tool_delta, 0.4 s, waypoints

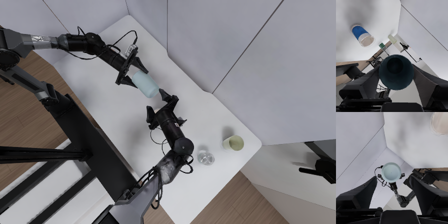R -44 550 203, -41 34 85, -57 64 -52, 84. L -110 562 304, 81 32 -49, 57 -66 50, 70. Camera 832, 0 96 27, 100 0 0

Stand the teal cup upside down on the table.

R498493552502500498501 L500500500500500500460
